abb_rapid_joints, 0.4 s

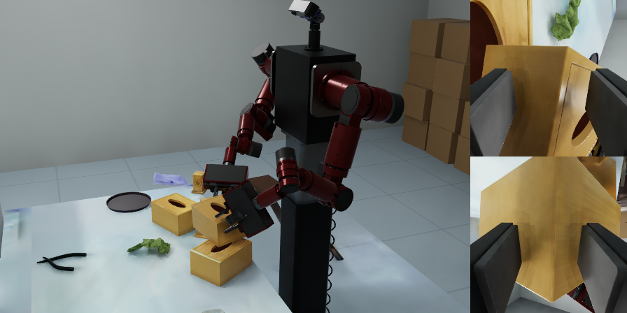R joints 141 -129 8 23 31 -12 18, 435 208 153, 43 79 -44, -88 48 1, 36. L joints -105 -88 76 -107 -45 95 -37, 483 386 167, 47 -63 -62, 36 -51 78, 44. Camera 940 1743 901, -32 -88 -34, -94 34 0
T_ROB_R: MoveAbsJ [140.7,-128.6,7.9,23.0,31.1,-11.8,17.9], vmax, fine, tool0;
T_ROB_R: g_MoveTo 36.2;
T_ROB_L: MoveAbsJ [-104.7,-88.0,76.4,-107.4,-45.3,94.8,-37.1], vmax, fine, tool0;
T_ROB_L: g_MoveTo 43.8;

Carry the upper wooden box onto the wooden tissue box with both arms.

T_ROB_R: MoveAbsJ [141.7,-128.9,1.8,21.2,34.1,-9.4,21.8], vmax, fine, tool0;
T_ROB_R: g_MoveTo 35.1;
T_ROB_L: MoveAbsJ [-104.7,-87.8,75.8,-107.3,-45.8,95.2,-36.9], vmax, fine, tool0;
T_ROB_L: g_MoveTo 42.4;
